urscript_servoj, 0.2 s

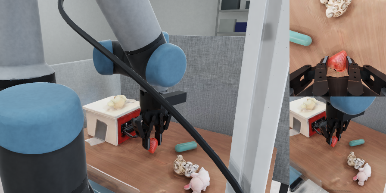R joints -201 -89 148 -149 -90 86, 332 15 42, -1 0 -100, -95 30 1, 34. Camera -158 -280 354, 80 52 -30, 55 -84 0
servoj([-3.5120, -1.5620, 2.5910, -2.5929, -1.5694, 1.5096])
rq_move(152)

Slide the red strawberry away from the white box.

servoj([-3.5447, -1.6329, 2.6510, -2.5852, -1.5695, 1.4774])
rq_move(255)
